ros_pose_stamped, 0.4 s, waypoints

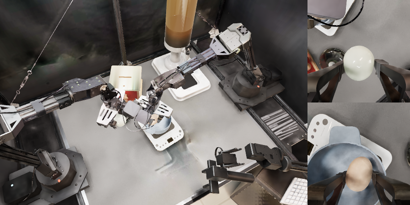R 37 26 67, -5 8 -100, 82 58 1, 41. L 43 182 180, -8 -11 -99, -65 76 -3, 47. Camera -411 264 977, 48 -26 -84, -46 -89 1
right_pose: {position: {x: 0.0369, y: 0.0262, z: 0.0672}, orientation: {x: -0.459, y: -0.887, z: -0.025, w: 0.042}}
right_gripper: {position: 0.0405}
left_pose: {position: {x: 0.0428, y: 0.1816, z: 0.1799}, orientation: {x: 0.347, y: -0.936, z: 0.037, w: 0.056}}
left_gripper: {position: 0.0465}

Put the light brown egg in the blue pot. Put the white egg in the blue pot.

right_pose: {position: {x: 0.0335, y: 0.0187, z: 0.0647}, orientation: {x: -0.456, y: -0.889, z: -0.018, w: 0.042}}
right_gripper: {position: 0.0518}
left_pose: {position: {x: 0.0391, y: 0.1873, z: 0.1783}, orientation: {x: 0.307, y: -0.951, z: 0.005, w: 0.036}}
left_gripper: {position: 0.0281}
